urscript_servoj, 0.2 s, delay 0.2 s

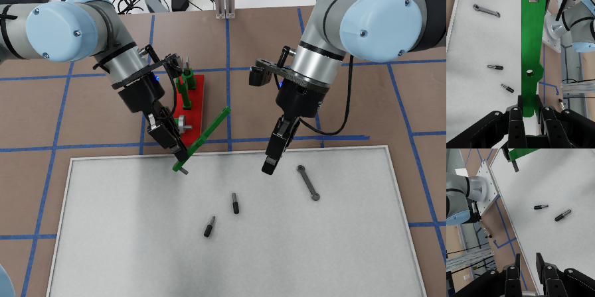R joints 97 -74 91 -69 -65 -62, 391 -78 225, -61 35 -71, 61 -35 -71, 25. L joints -93 -111 -88 -112 62 83, 432 94 206, -62 -45 -64, -70 -5 71, 20. Camera 176 -4 792, 41 2 -91, -2 -100 -4
servoj([1.6886, -1.2960, 1.5860, -1.2012, -1.1352, -1.0817]) # right
rq_move(182) # right
servoj([-1.6211, -1.9350, -1.5422, -1.9585, 1.0794, 1.4571]) # left
rq_move(197) # left

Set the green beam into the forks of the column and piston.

servoj([-1.4874, -2.2859, -1.2289, -2.5085, 0.7968, 1.4697]) # left
rq_move(254) # left
